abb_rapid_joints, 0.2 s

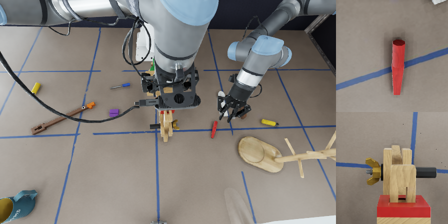R joints 47 -13 67 -119 126 46, 574 35 332, -17 -2 -99, 5 -100 1, 78. L joints -45 -109 -96 -126 -101 138, 592 297 140, 46 -19 -87, 38 92 0, 34. Camera 807 5 703, -41 7 -91, 6 100 5
T_ROB_R: MoveAbsJ [46.8,-12.5,66.9,-118.6,126.4,45.5], vmax, fine, tool0;
T_ROB_R: g_MoveTo 78.1;
T_ROB_L: MoveAbsJ [-44.7,-108.9,-96.0,-126.2,-101.2,138.0], vmax, fine, tool0;
T_ROB_L: g_MoveTo 33.9;

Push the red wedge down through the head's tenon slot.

T_ROB_R: g_MoveTo 78.3;
T_ROB_L: MoveAbsJ [-39.8,-107.5,-86.5,-137.0,-99.7,135.3], vmax, fine, tool0;
